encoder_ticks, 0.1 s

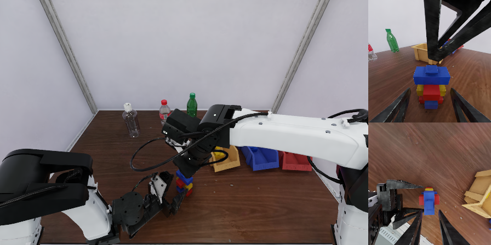R joints 65 114 104 -62 6 19, 212 0 142, 24 23 -94, 69 -72 0, 31. L joints -73 118 26 85 -26 -4, 196 26 71, 69 -71 -12, -72 -70 0, 72. Camera -80 6 575, 77 0 -63, 0 -100 0
2783,3345,3230,1345,2122,2270,31,1220,3395,2342,3014,1747,2007,72

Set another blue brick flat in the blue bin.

2784,3345,3227,1356,2123,2270,30,1220,3395,2342,3014,1747,2007,72
